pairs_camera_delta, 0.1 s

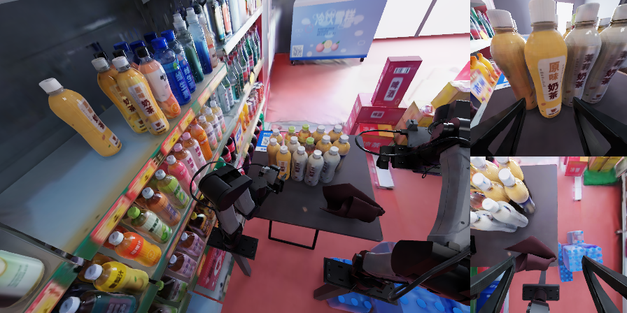R 501 26 548, 26 24 94, 95 13 -29, 98. L 197 75 827, 60 -55 57, 79 37 -48, 70. Camera 799, -15 -66 -74

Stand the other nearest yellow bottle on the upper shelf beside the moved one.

L: position x=+17 y=-22 z=+12 rotation rx=+2.9 ry=+1.6 rz=-1.9 grip=-1
